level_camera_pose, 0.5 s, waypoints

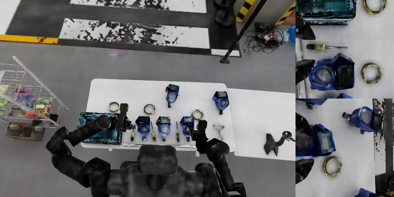R 349 1269 334, 4 77 64, 100 0 -6, 43. L -105 1261 325, 15 98 15, 99 -14 -7, 42. Camera 1450, 2 92 40, 100 -2 0
R587817333504577564600500494043 L474815331515598515599486493042

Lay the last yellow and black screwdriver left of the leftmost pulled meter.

done
